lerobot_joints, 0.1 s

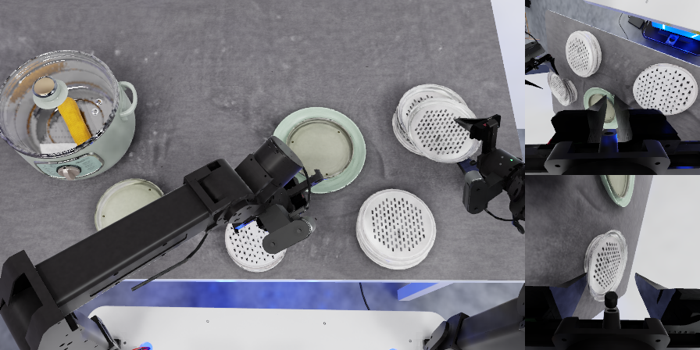R joints -27 97 44 7 -44 -124, 395 -378 79, 77 38 -51, 47 21 86, 86. L joints -52 98 81 -45 11 104, 237 -46 137, 14 -47 -87, -33 81 -49, 12. Camera -1 -3 884, 37 2 -93, 0 -100 -2
{"right_j1.pos": -27.5, "right_j2.pos": 96.6, "right_j3.pos": 44.4, "right_j4.pos": 6.8, "right_j5.pos": -43.6, "right_j6.pos": -124.1, "right_grip.pos": 98, "left_j1.pos": -52.0, "left_j2.pos": 98.4, "left_j3.pos": 81.3, "left_j4.pos": -44.9, "left_j5.pos": 10.9, "left_j6.pos": 103.9, "left_grip.pos": 14}

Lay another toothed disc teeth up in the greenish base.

{"right_j1.pos": -27.3, "right_j2.pos": 97.0, "right_j3.pos": 44.3, "right_j4.pos": 7.4, "right_j5.pos": -42.7, "right_j6.pos": -123.3, "right_grip.pos": 100, "left_j1.pos": -52.7, "left_j2.pos": 96.7, "left_j3.pos": 80.0, "left_j4.pos": -45.5, "left_j5.pos": 9.8, "left_j6.pos": 108.6, "left_grip.pos": 13}
